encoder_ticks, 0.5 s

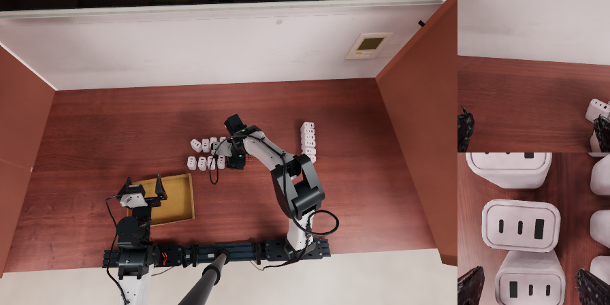R joints 25 117 80 -46 -12 -59, 349 -44 45, 1 25 -97, 100 -9 -1, 70. L joints -2 0 1 -7 -5 -2, 243 253 187, 99 5 -10, 5 -100 2, 93. Camera 49 -18 915, 36 -2 -93, -5 -100 0
2333,3380,2960,1530,1911,1382,70,2028,2049,2054,1968,1992,2024,93

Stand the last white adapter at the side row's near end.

2334,3380,2955,1537,1911,1385,30,2028,2049,2054,1968,1992,2024,93
